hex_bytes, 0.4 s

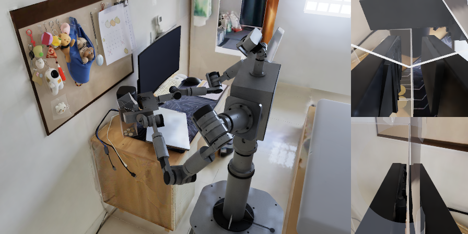R -270 890 1407, -95 6 -31, -31 1 95, 3. L -224 900 1362, -29 39 87, 95 0 31, 16. Camera 1098, 0 56 83, 100 0 0

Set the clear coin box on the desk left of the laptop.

87E7D17F68008027FDFFF7D07A44FE8167927E9C23
